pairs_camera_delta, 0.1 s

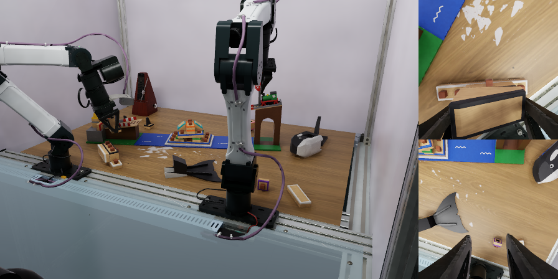R 136 -148 1028, 0 78 63, 100 4 -5, 34. L -322 -45 1152, 27 84 47, 45 32 -83, 63. Camera 503, 0 -93 -37

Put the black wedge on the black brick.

R: position x=+0 y=+0 z=+0 rotation rx=+0.0 ry=+0.1 rz=+0.0 grip=+1 | L: position x=-9 y=+37 z=-12 rotation rx=-0.7 ry=-2.9 rz=+1.1 grip=-12
